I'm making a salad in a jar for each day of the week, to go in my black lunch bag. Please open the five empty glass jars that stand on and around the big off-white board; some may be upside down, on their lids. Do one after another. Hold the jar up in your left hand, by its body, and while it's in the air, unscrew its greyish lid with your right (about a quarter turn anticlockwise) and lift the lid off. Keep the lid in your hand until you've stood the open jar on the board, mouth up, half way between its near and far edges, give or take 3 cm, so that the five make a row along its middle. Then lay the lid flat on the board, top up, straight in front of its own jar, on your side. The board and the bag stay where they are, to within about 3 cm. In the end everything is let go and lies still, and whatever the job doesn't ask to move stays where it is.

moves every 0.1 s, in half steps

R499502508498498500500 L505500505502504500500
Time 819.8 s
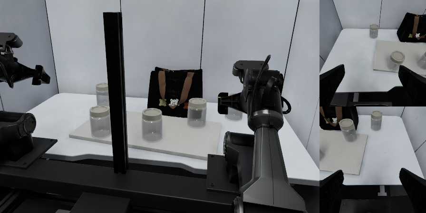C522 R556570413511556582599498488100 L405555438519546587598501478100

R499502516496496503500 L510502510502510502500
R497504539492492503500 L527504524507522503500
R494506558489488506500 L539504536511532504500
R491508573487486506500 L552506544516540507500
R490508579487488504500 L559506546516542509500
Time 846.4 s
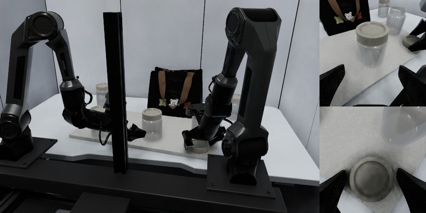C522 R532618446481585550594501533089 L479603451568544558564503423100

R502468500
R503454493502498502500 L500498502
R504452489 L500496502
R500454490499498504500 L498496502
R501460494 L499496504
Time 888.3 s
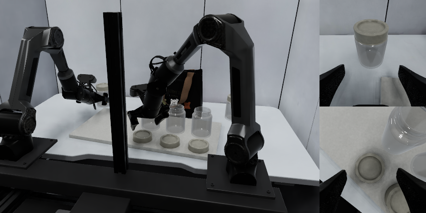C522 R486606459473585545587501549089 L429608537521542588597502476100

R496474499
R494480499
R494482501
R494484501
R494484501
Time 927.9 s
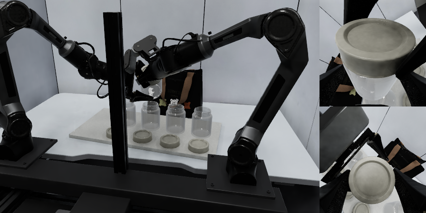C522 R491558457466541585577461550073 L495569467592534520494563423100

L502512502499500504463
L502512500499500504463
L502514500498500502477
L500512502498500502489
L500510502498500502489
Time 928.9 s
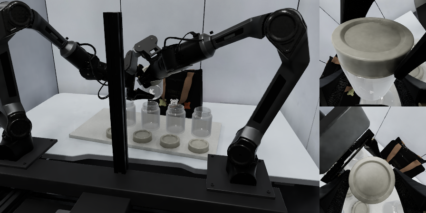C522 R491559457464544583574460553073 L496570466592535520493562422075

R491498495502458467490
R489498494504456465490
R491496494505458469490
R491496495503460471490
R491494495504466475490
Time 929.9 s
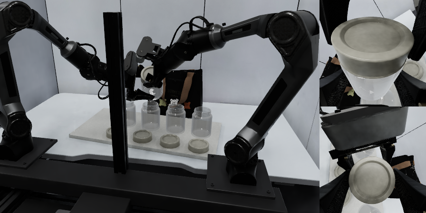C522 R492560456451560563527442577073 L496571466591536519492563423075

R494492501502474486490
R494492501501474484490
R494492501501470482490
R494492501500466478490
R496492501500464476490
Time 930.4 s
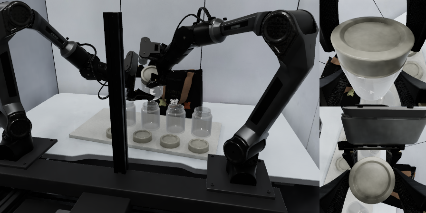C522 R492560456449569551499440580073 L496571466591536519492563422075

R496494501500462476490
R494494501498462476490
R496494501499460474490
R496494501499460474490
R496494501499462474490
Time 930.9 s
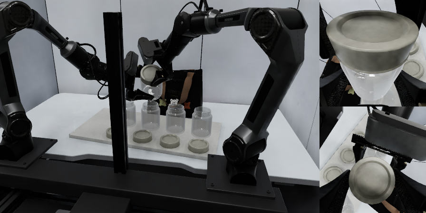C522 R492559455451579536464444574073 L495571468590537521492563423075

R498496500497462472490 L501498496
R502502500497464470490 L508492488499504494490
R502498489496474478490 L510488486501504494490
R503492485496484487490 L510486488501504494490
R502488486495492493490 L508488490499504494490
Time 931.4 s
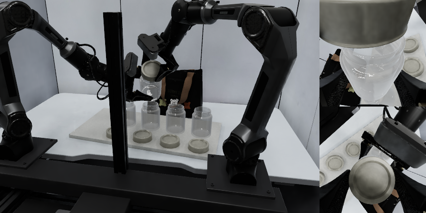C522 R494555454458586527442451565073 L495572467590537521492563423075

R500488486495496497490 L507490495
R500490488498496498490 L504492497
R498494490 L502496500
R501492492
R505492493
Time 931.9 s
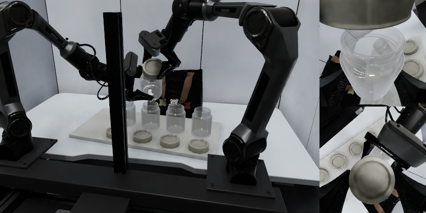C522 R495553452459588525440453564073 L495571467591536520492563423075

R507494493
R505496495
hold
hold
R498504500
R498504500
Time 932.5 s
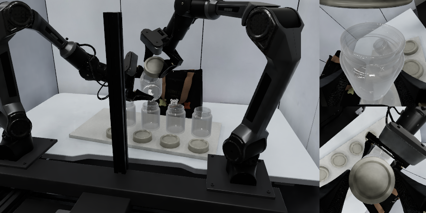C522 R496552451459587526439453563073 L495571467591536520492563423075

R498504498
R496504499
R498504498
hold
hold
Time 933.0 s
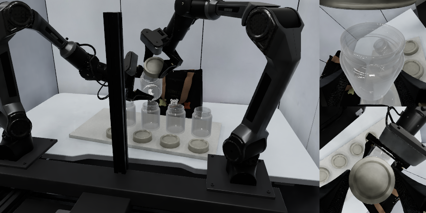C522 R496552451458587525439453564073 L495571467591536520492563423075

hold
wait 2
R496500503498506500490 L491502506498496498490
R495500505496510501490 L481504509496494499490
R487498506491524504490 L459510519491488497490
R479496510487534506490 L438516527487484496490
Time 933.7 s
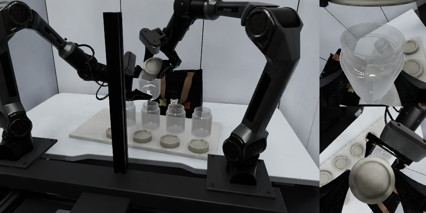C522 R495552451459587525446454570073 L492572468591535522496561421075

R469494510483540509490 L426518531485480497490
R463496509483542509490 L422516530485480495490
R459502507481542509490 L421514526487480494490
R459508509481542509490 L421514524487482494490
R459516509483544509490 L421510522486482492490
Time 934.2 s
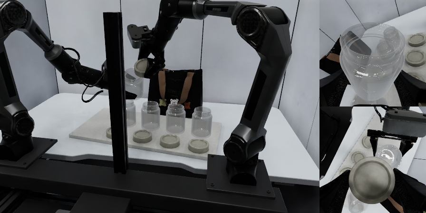C522 R487553451460588525472462588073 L477574476588534532511552416075

R457520512485544509490 L420508520486482492490
R458528516488544512490 L420506518486480492490
R457532520490544514490 L422506516486480490490
R455540522493544516490 L421508514484480491490
R457550520490544514490 L421510514484478491490
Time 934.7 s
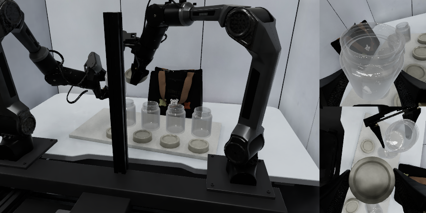C522 R479560453461588529503470595073 L461574481585531543528543414075

R457558522490544512490 L421516514482478491490
R457560524492544512490 L424524516480476491490
R460560525494542513490 L432536520476476490490
R460562525494540513490 L439548525472478491490
R460562525494538513490 L455562530468480493490
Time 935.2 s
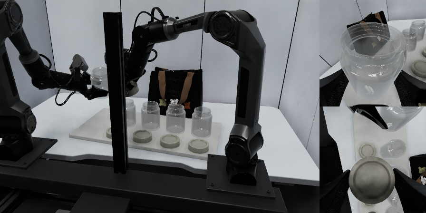C522 R471574457464587534534479591073 L446578487579531553545529416075

R459562523494538511490 L465570535468484493490
R459562523494536513490 L477572541471486495490
R459562521496536513490 L486572545473488495490
R457560524496536513490 L492572546477488494490
R457560522497536515490 L495574543477488494490
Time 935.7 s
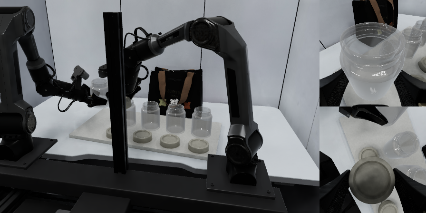C522 R464588461468587537559488579073 L443592496576539553553511416075

R457558524495536515490 L498576537481490495490
R457550524497534517490 L503574528483494497490
R465530518500524512490 L505556515489498498490
R468524516500520512490 L503544508494500499490
R468522514502516512490 L502538502
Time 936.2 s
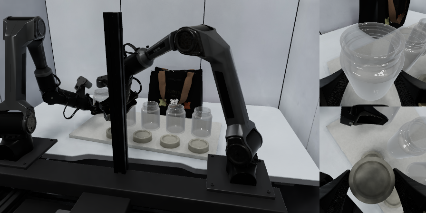C522 R459599464471587540576496565073 L443604501574542552557501418075

R470522513502516510490 L502536500
R473518511502512510490 L502532498
R475512510501510508490 L501528496
R477506508503506508490 L503524495
R479504508503504506490 L503524493
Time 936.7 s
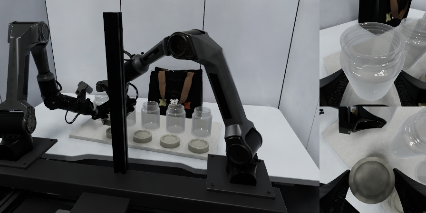C522 R457604465471586542582500557073 L443609501574542552557501418075

R481502507505502503490 L501522494
R483498505 L501522494
R485494505 L501522494
R486492502 L501520496
R486492502 L501514494
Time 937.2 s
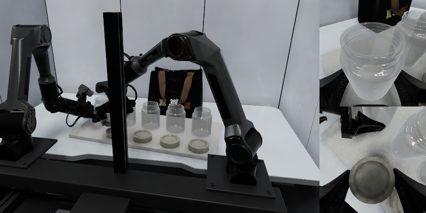C522 R456605466472586542583500555073 L443612502575542552557501418075

R488492502 L501510494
R488492502 L501508494498500500520
R490494502 L501508492498500500520
R492496501 L501510492496500501513
R496498501 L498514490
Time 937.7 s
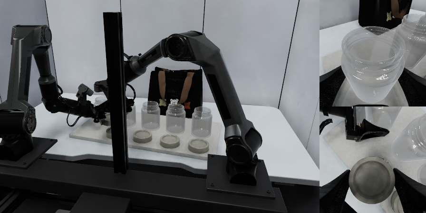C522 R454604466471585544583500556073 L444611502575540553557501418093

L498514490494502503500
L496514491
L497512492
L497510492
L497506494
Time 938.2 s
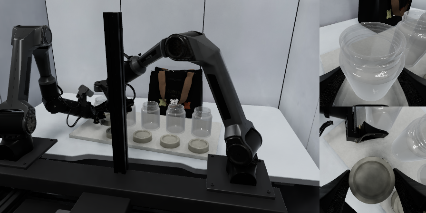C522 R454604466471585544583500556073 L444613502575541552557501418093

L499504496
hold
hold
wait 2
L493494495
L486488490
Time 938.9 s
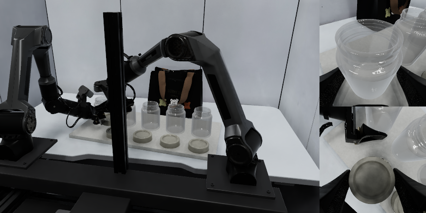C522 R454604466471585544583500556073 L443613500575542551556500417093

L475472482
L464454478
L457442473
L454440470
R492498503 L449442478504498499500
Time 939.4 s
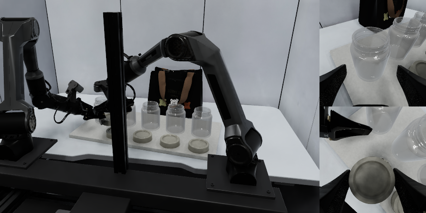C522 R454604466470585544583500556073 L435605495575542551557500418093

R483498507 L447446489504496499500
R464494516500500502490 L442450506502494500500
R453494521 L440452519502492500500
R445498524 L438454527502490502500
R443504524 L437452534504490501500
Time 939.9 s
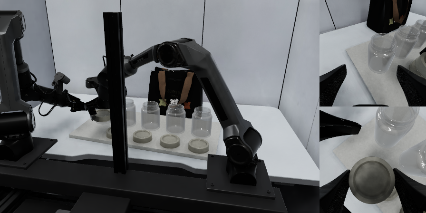C522 R444602471468583545583501556073 L423597496572542555561499421093

R448518526495500497490 L435452534504490501500
R452532525493500495490 L435450534504490501500
R464548525495500495490 L437448534504490501500
R472560523495500493490 L438448531506490499500
R487562517497502494490 L454454524506492499500
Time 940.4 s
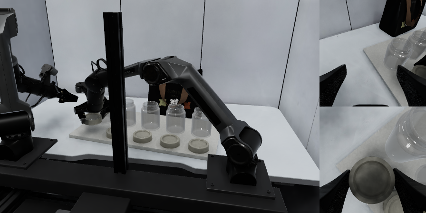C522 R434610477468584544583501556073 L409591502567543560567499426093

R498558511497502494490 L467460520506496499500
R505548505 L482470513
R503534506 L494474509
R501522506 L499478508
R501518506 L499480508
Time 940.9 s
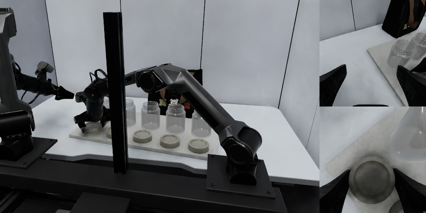C522 R433618477470585543583501556073 L406589503567543561568499427093

R505514503 L499480508506500501500
R507510503 L499480508506500501500
R507506503500500498517 L499482506
R507506503500500498517 L499488504
R507506503500500498512 L500494502
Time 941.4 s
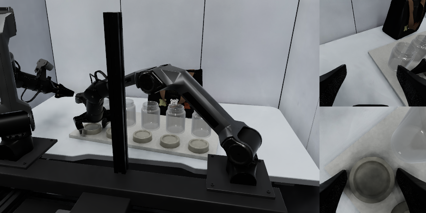C522 R433619477470585543583501556088 L406586503566542562568501427093

R509506503
R506506501
R506506499
R504502499
hold
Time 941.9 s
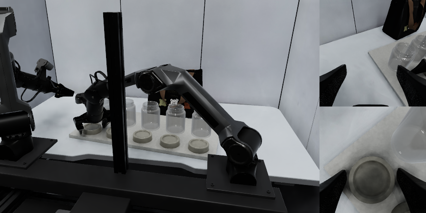C522 R433620477470585544582500557089 L406586504566542562568501427093

R504502499
R505484495
R508466490
R516440485
R519416480498502500500
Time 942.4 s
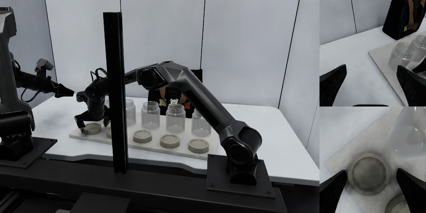C522 R435616476471585543583500556089 L406586504566542562568501427093

R517414481
R532424472494502501500
R546436463489500498500
R552448462487500498500
R558452463489502498500
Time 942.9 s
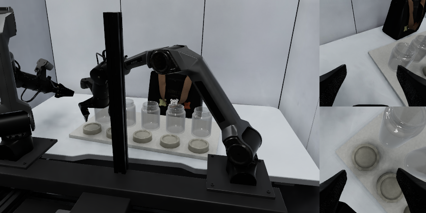C522 R443602470472587540583501556089 L406586504566542562568501427093

R567454466489504498500
R566458470491506497500
R571460475494506499500
R575460477494508499500
R571464479496508501500
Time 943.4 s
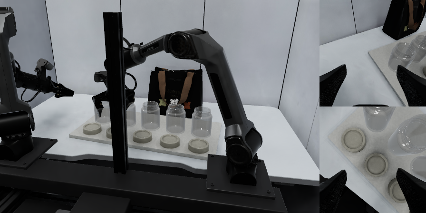C522 R458595464475590537585502552089 L406586504566542562568501427093

R570464484498508500500
R574464483498508502500
R571466485498510502500
R571466489501510504500
R573466489501510504500
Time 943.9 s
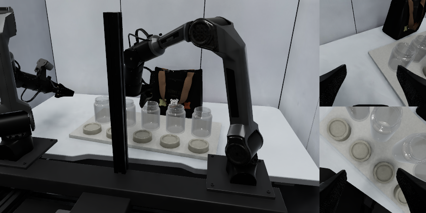C522 R474589460479591537588501547089 L406586504566542562568501427093

R569468490501508504500
R571468489503508504500
R573468485503508506500
R569470486503508506500
R569470488503506506500
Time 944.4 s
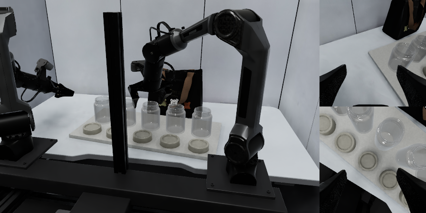C522 R490584457481590539591502541089 L406586504566542562568501427093

R571470485503506506500
R567472486503506506500
R569474486503508506500
R572474483505508503500
R570476484505508503500
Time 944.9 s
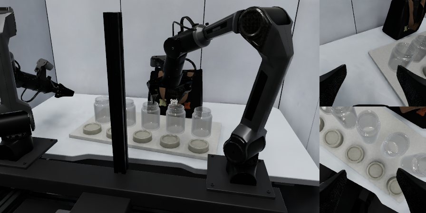C522 R505579454481589542593502536089 L406586504566542562568501427093

R572476483505508503500
R576476482505510503500
R572478483504510501500
R566482482504508501500
R556486484502508500500
